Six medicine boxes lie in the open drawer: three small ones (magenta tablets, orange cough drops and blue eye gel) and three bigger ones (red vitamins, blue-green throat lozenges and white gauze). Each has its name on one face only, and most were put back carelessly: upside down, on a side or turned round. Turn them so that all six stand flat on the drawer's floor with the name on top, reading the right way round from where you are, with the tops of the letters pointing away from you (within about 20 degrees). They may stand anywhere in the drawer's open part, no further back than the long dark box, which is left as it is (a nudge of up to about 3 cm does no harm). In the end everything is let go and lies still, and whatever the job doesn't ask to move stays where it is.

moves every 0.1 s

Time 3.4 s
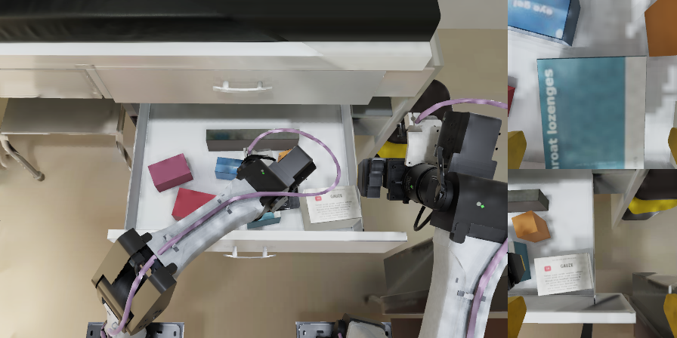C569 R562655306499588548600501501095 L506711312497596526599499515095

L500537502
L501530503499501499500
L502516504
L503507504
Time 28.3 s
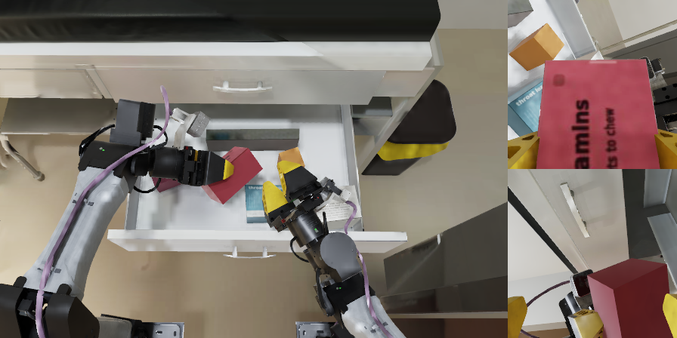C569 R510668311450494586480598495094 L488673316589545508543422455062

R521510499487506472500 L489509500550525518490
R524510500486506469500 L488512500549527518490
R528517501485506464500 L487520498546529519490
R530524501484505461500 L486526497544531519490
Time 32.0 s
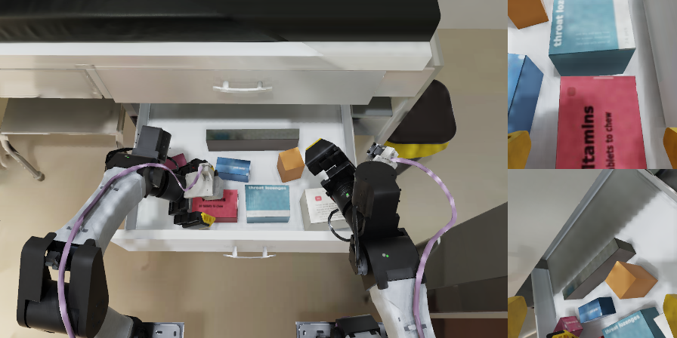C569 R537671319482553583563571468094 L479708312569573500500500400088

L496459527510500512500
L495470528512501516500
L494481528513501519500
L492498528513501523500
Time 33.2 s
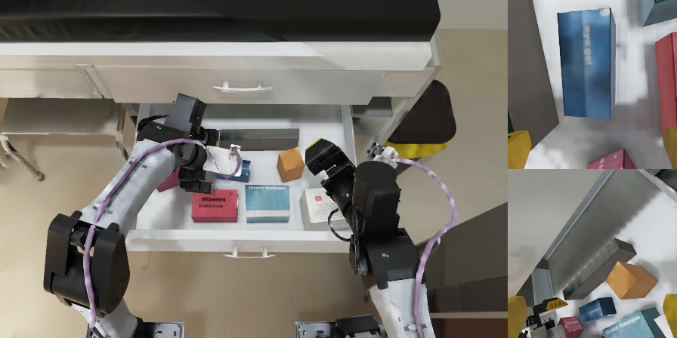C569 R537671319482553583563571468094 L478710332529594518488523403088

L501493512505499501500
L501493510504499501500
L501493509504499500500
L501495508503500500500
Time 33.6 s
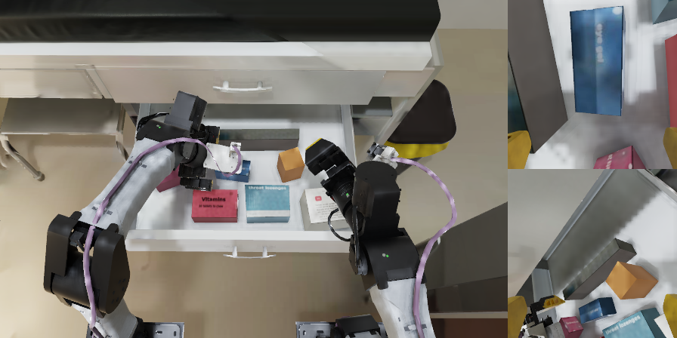C569 R537671319482553583563571468094 L478709334529593521488525404088

L501498504
L501499503
hold
hold
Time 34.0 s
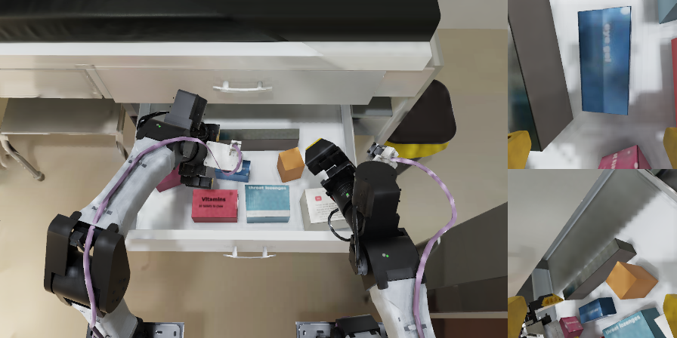C569 R537671319482553583563571468094 L478708335529593522488526404088

hold
hold
hold
hold
L500499500501500500468
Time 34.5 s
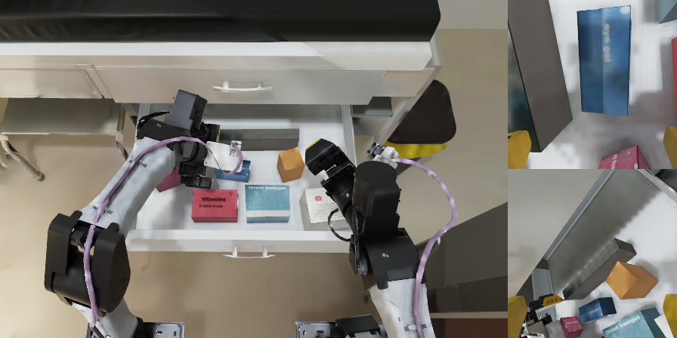C569 R537671319482553583563571468094 L478709335529593522488526404081

L500499501501499500468
L503500498501499500482
L506501494502500499500
L507509494
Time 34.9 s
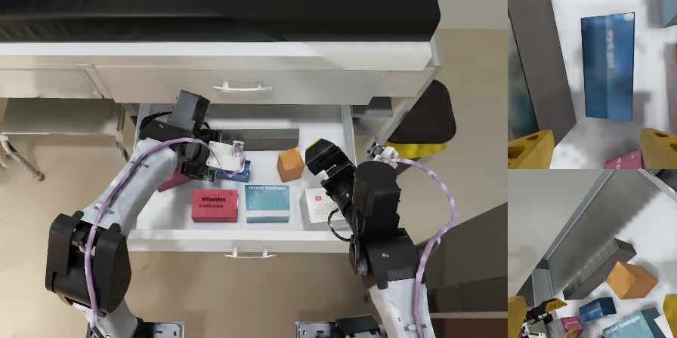C569 R537671319482553583563571468094 L480709335529593523487528405057

L506517494
L504522498
L504525502499498500500
L502526502
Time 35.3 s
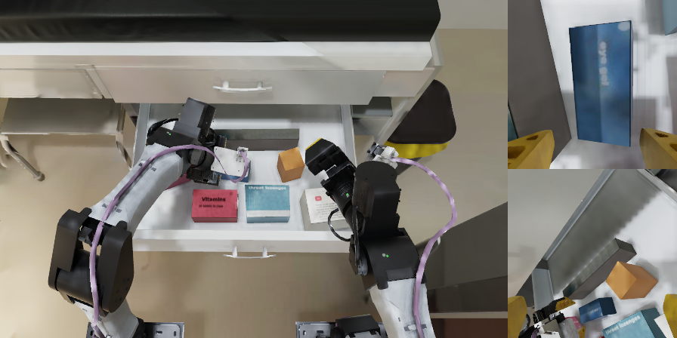C569 R537671319482553583563571468094 L482714335530592524486529405057

L501527500497498501500
L499518497498498501500
L499511496498498500500
L498507496498498500500
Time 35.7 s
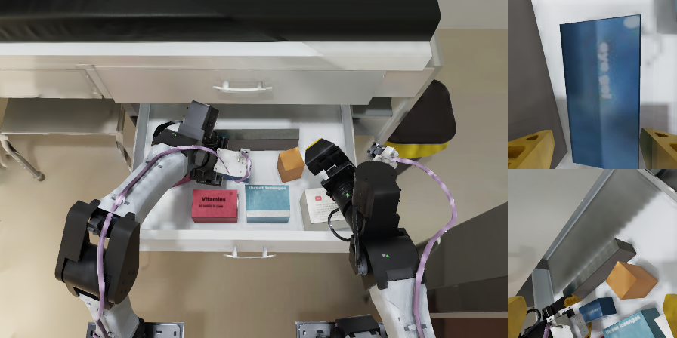C569 R537671319482553583563571468094 L482718336529593524485529405057

L497507495498497500500
L497507495497497500500
L497507494497498500500
L497506495
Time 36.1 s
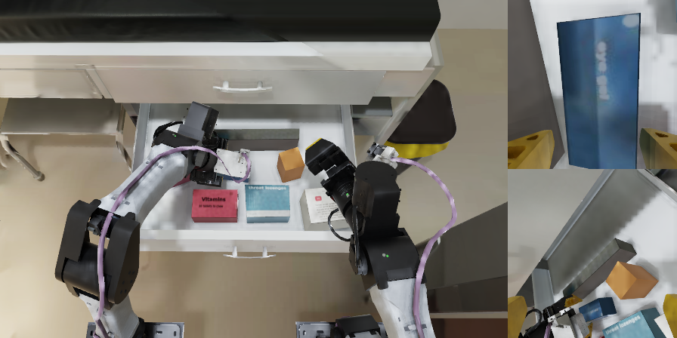C569 R537671319482553583563571468094 L482719335529593523487528405057

L498505496
L499503498
hold
hold
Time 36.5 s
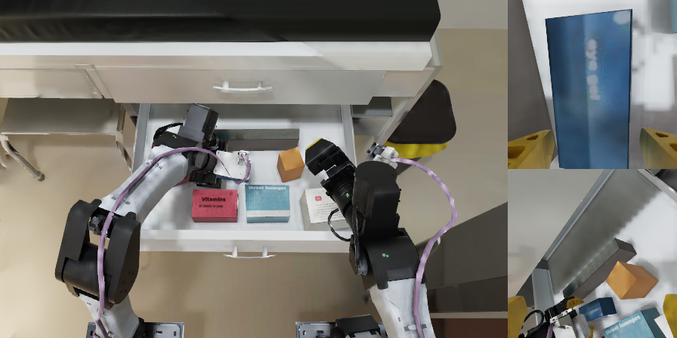C569 R537671319482553583563571468094 L482720334529593522487527405057

R500500500500500500481 L500500500500500500460
R500500500500500500481 L500500500500500500460
R500500500500500500490 L500500499500500500461
L500500499500500500463
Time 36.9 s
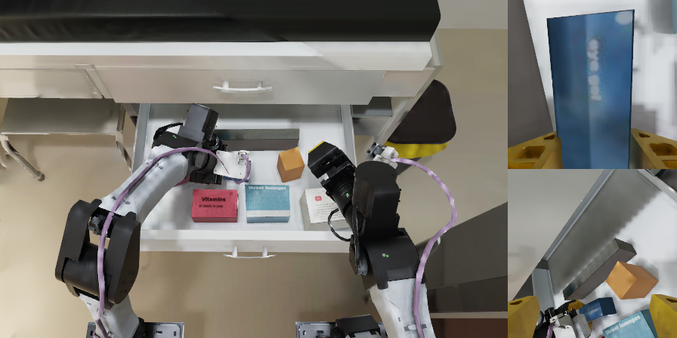C569 R537671319482553583563571468075 L482720335529593523487527405038

R500500500500500499500 L499501498499500500463
R500501500500499498500 L499501497499500501463
R499504501499496494500 L498495496498499501490
R497509502497493489500 L498490496498498500490
R493518506494485480500 L497478497498492498490
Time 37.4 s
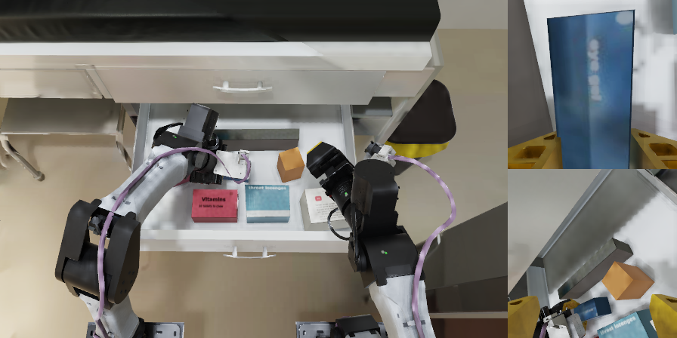C569 R537673320482556581568567469075 L482720334529593522489526404038

R489525509492479473500 L497466496498488496490
R482531512490470465500 L494451492498477493490
R479536514488464461500 L492437491499468489490
R478538516487460460500 L488431490499457486490
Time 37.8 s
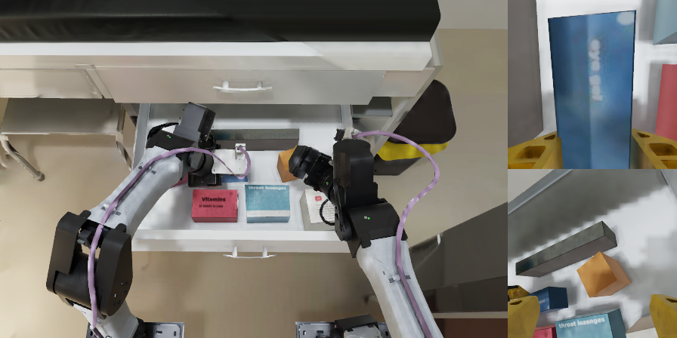C569 R531685325480570568591540486075 L480712330528593522511520403038

R480539516487459460500 L484435487496449485490
R483535513489462465500 L480450484490443486490
R486530511490466470500 L477464483484439487490
R491520506493474478500 L477474484481436490490
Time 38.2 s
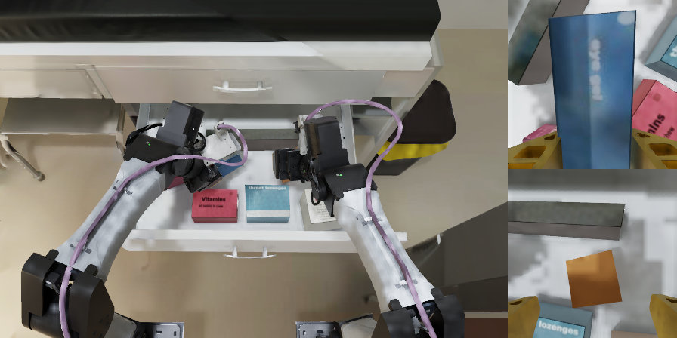C569 R525697331482583552598511518075 L476699325526593526560506420038

R495513504495481484500 L477475486481434491490
R498506499497488489500 L479472490483433494490
R500502498497493493500 L480473491485433496490
R500500497498496495500 L480478490485433498490
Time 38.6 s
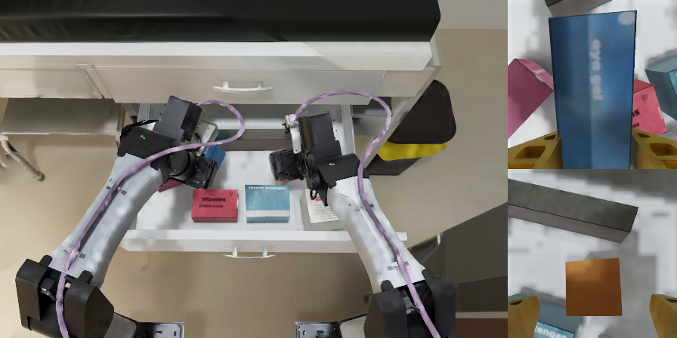C569 R524699332483585549596503529075 L472694322517596521595490472037

R500500497498498496500 L480485487484433501490
R500501496498499497500 L480491486484433504490
R500501496498499497500 L479493485485433506490
R500501497498499498500 L480493484488433509490
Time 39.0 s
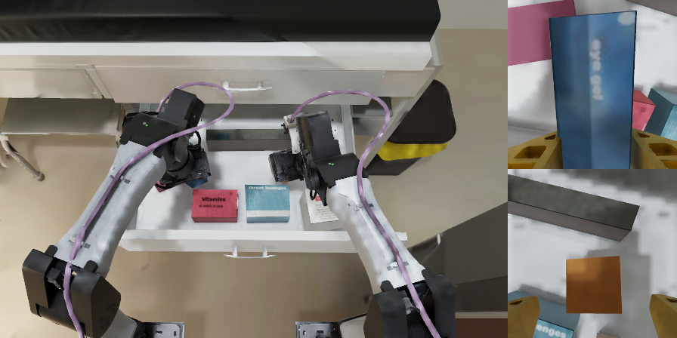C569 R524699332484586548595501530075 L467693319505599510593492537037

L479493482490434512490
L479496483492436515490
L477499483493437517490
L476505482494444518490
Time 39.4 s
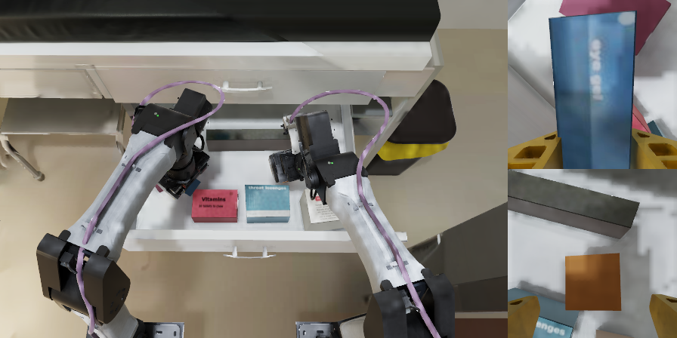C569 R524699331485587547595500530075 L464695315492600497555507584037

L475510481495450519490
L475516481495460518490
L474524480494467517490
L472534479492476515490
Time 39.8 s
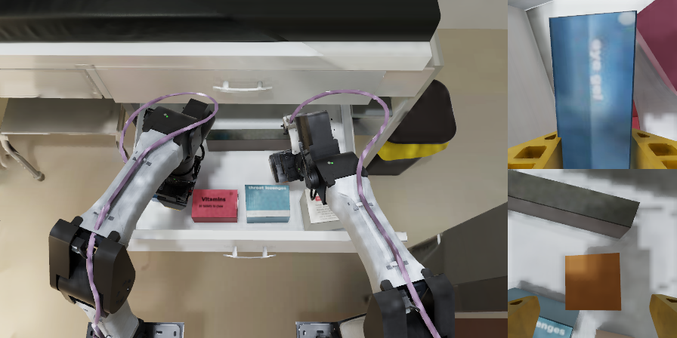C569 R524699331485587547595500530075 L460703310483597485517518597037

L473539481492482513490
L476537487495488510490
L481533492497492509490
L486523496499496507490
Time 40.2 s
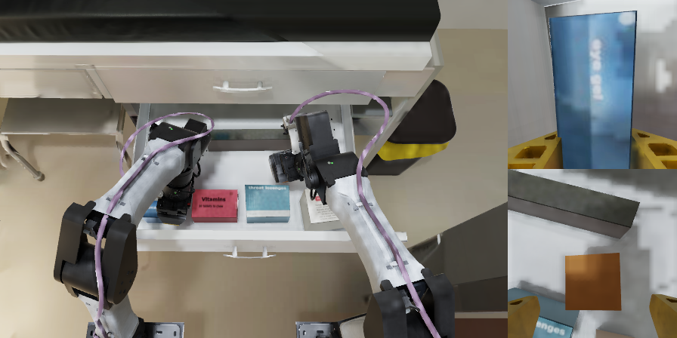C569 R524699331485587547595500530075 L455716305479594475503526596037

L489516498499498506490
L489506499500499505490
L489501499499500505490
L489501498499501505490
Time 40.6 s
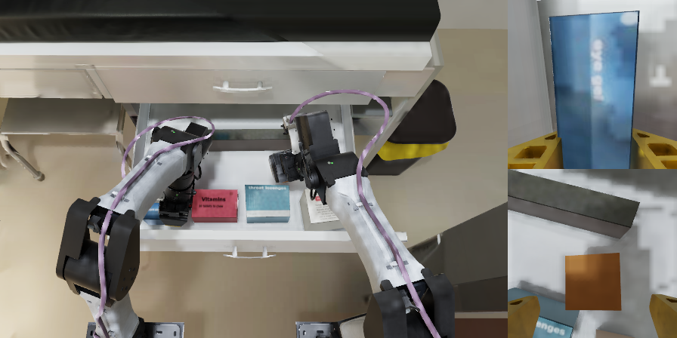C569 R524699331485587547595500530075 L455719305479594475501526597037

L489500498499501505490
L489500498499501505490
L489500498499501505490
L490500498499501504490
L492499498499501503490
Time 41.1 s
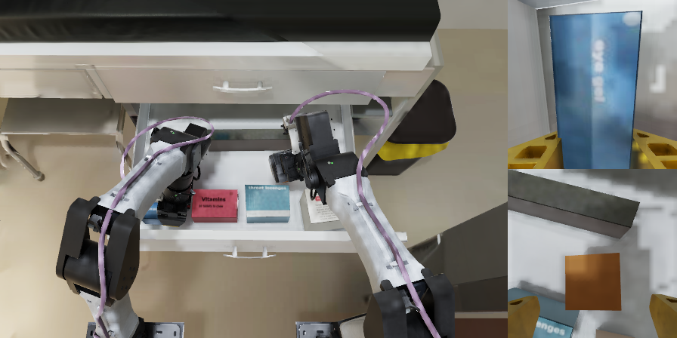C569 R524699331485587547595500530075 L454720305477594475501526597037

L495498498
L495498498
L495498498
L495498498
L495498498
L495498498
L495498497
L495498497
L495498497
L495498497
R498507505502500500500 L495497496498500502530
R497514511503500501500 L494497495497500503530
R497529511502500500500 L494491494497500503526
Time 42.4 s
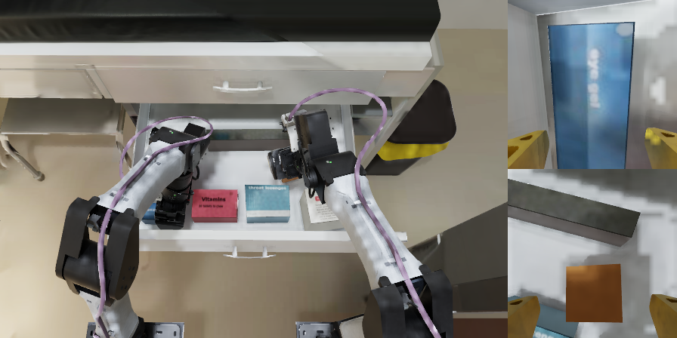C569 R523700334484585550595500531075 L452719305475594475500526597064

R498542507499500499500 L497485492496501501500
R500542502497500499500 L500476493497501500500
R500533501 L502467495
R500517501 L503461499
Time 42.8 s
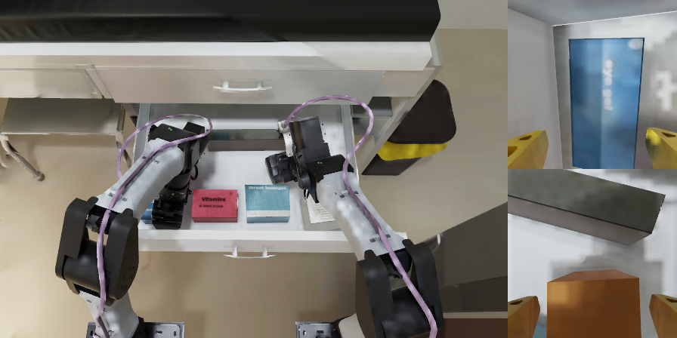C569 R523711335485587547595500531075 L451716304473592473500528596065

R501508500 L502457499501500498500
R501505498 L502455498502501496500
R502506496 L501453498503502495500
R502508495 L502452501505506492500
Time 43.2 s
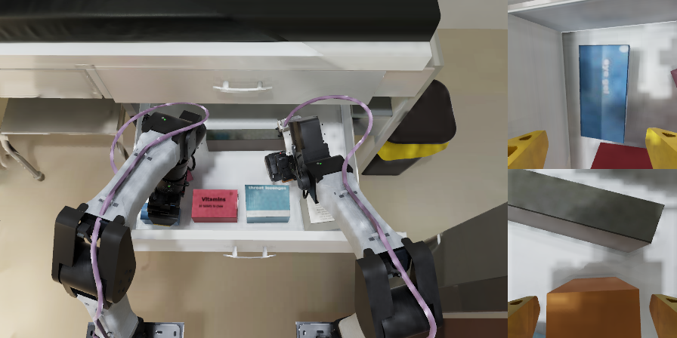C569 R523711337484586549595500531075 L451708306474593474500527596065

R502508494 L502452503505511489500
R502507494 L503453508507520485500
R502504496 L503455512508527481500
R501502499 L503457516511538479500
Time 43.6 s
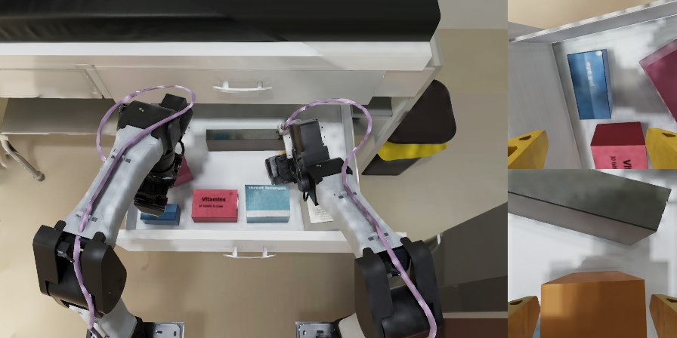C569 R523713335484587548595500531075 L449696310481597485520518596065

R501500500 L503458520513546479500
L503462521517553481500
L504465523520557483500
L504472519521560487500
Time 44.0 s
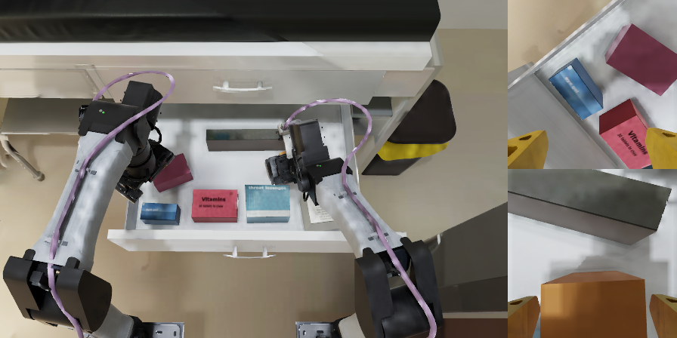C569 R523713335484587548595500531075 L447688315492600500556505583065

L503478515521561491500
L501485512520561495500
L499486513521559497500
L498486513521552499500
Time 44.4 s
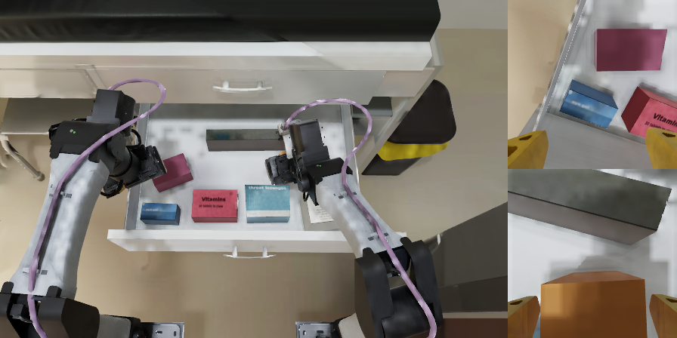C569 R523713335484587548595500531075 L442687316501599515593493537065

L498486514521546500500
L502485514519536500500
L505485513517527499500
L508484513514518497500
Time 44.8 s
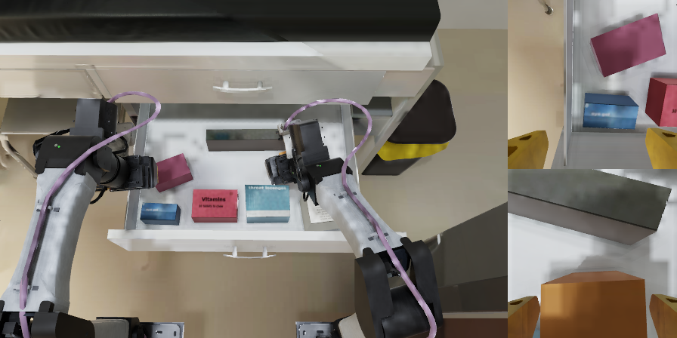C569 R523713335484587548595500531075 L439688316504598522600495506065

L510483511512512496500
L510483510511508496500
L510483509510506495500
L510484508509504495500
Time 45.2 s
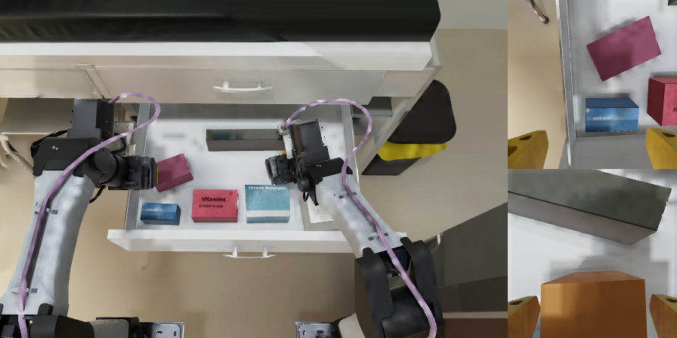C569 R523713335484587548595500531075 L439687317506597525600494500065

L509486507508503496500
L506490505505502497500
L504495504503501498500
L503497503
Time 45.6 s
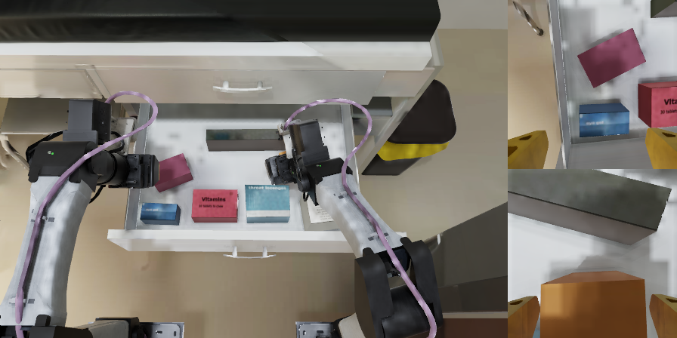C569 R523713335485587548595500531075 L441684318510595530600491497065

L501498502
L500498501
L500498501
hold
hold
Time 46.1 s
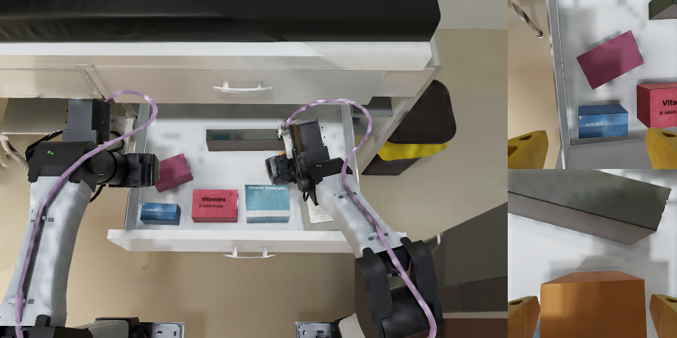C569 R523713335485587548595500531075 L441684318510595531599490497065

hold
hold
hold
hold
R500500500499500500460 L500501500499500501506
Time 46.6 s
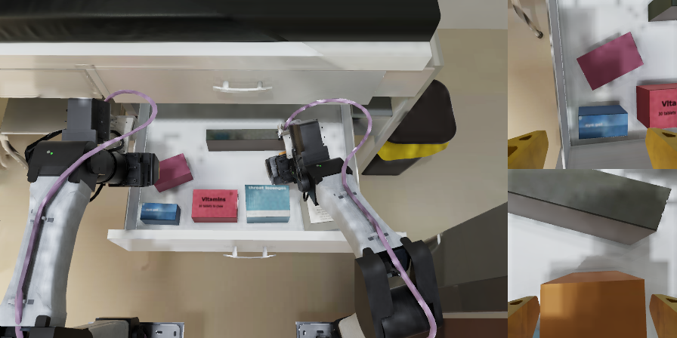C569 R523713335485587548595500531066 L441683318510595531599491497066

R500500500499500500460 L500501500499500501506
R500499500499500500460
R499499500499500500460 L499503499
R500500499499500500460 L500503498498499499500
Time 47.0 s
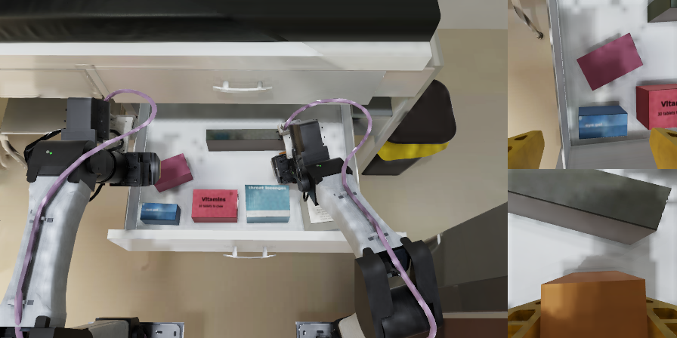C569 R523713335485587547595500531047 L441683319510594531600491497070

R500501497498500500460 L501503498498498498500
R500495498 L507502497496494493500
R500490498 L513501497494490488500
R498478501501502503490 L524497497490482479500
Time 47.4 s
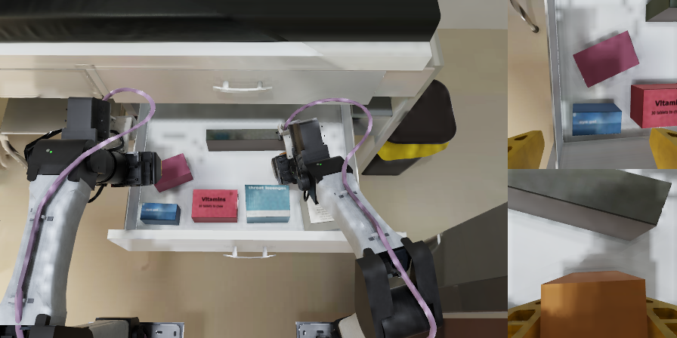C569 R523713334485588545595500531047 L443683318513595529599485504070

R496466504505503505490 L533492498486475471500
R492452509512507512490 L542488499479468464500
R489440511518510519490 L548486499474464459500
R484431508524515530490 L552485497467462458500
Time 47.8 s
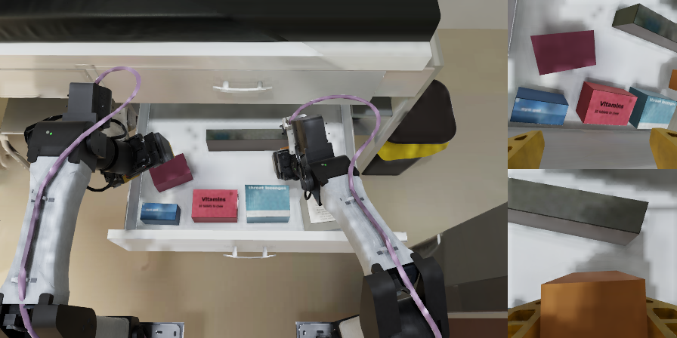C569 R523703335482583552597506524047 L452679321535591522584459536070

R478429503527517540490 L555485495463462457500
R471437493526515549490 L554483495458464459500
R466440489525513556490 L553483495456466461500
R462443487523507559490 L547484496457472466500
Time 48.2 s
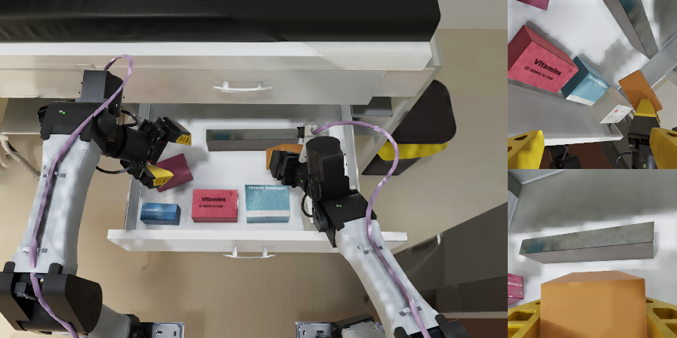C569 R519692331467564570593536511047 L465676322559580512551451571070

R460442486521502560490 L542486495460477471500
R461444487519497558490 L532488495468484478500
R464445486517494555490 L524490495475489484500
R467451485515491550490 L515493495483493489500
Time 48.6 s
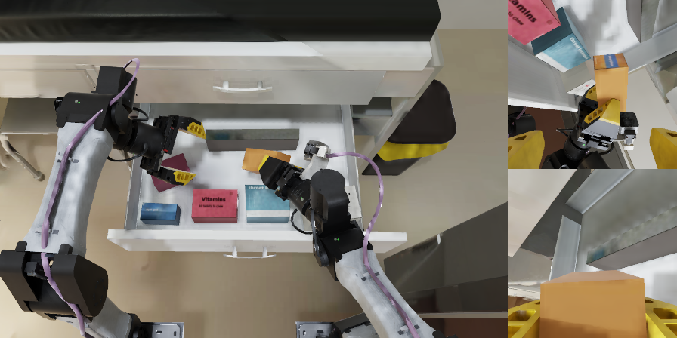C569 R509687325444532577560580510047 L475673322575566502525468591070

R470454483513488546490 L510495495489496492500
R473462484511488539490 L507497495492498494500
R476470484509487532490 L505498495494499495500
R481472486509489524490 L505499495495500496500
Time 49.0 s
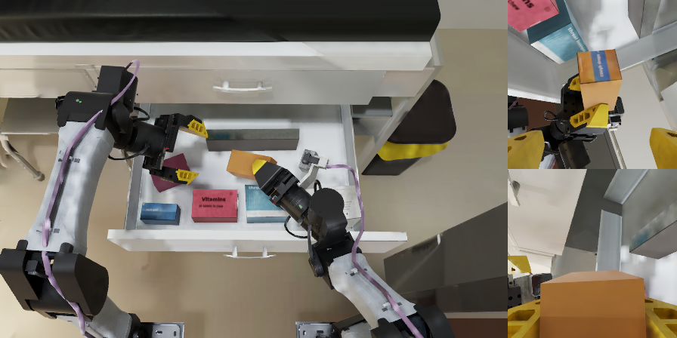C569 R503686322433512573530595512047 L476672322577564502522471593070

R486472488509491518490 L504499495495500496500
R491472490510493513490 L504500496496500497500
R493475491509495509490 L503502497496500498500
R495480491508496506490 L502502498
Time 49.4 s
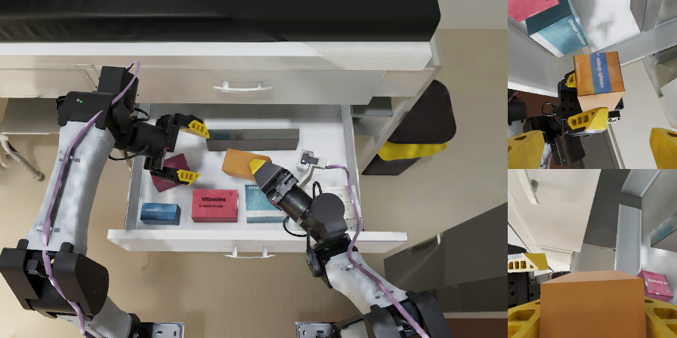C569 R501682321429503571519597514047 L477672322579562500521473594070

R495484492507497504490 L501503498
R495486492507497503490 L500502499
R496486492507497503490
R497487493507497502490
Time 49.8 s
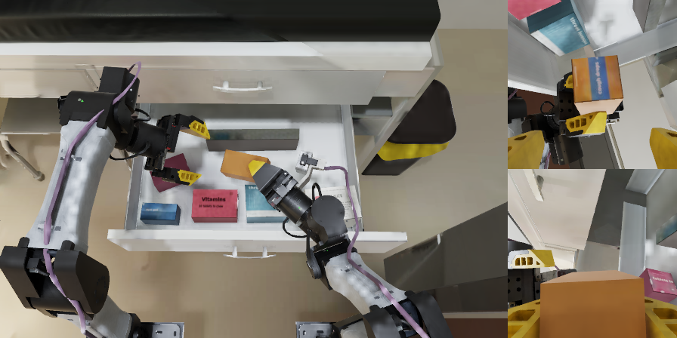C569 R500681320428501570517597516047 L477672321579561500521474594070

R498488496506498502490
R499490497504499501490
R499493498
R500497499
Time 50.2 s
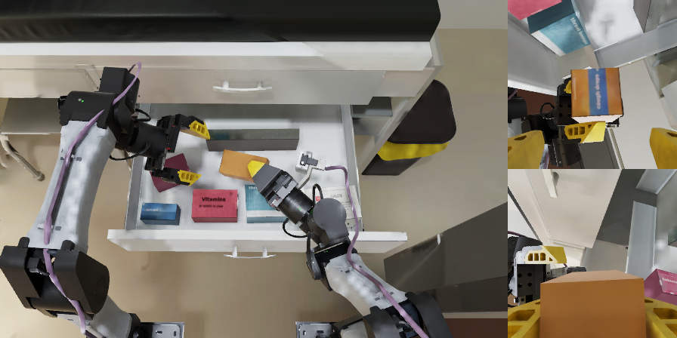C569 R500679319427497568515597521047 L477672321579561499521474594070

hold
hold
hold
R506501501497501500490 L496495501498497497500
R511501502495501501490 L492489501496494493500
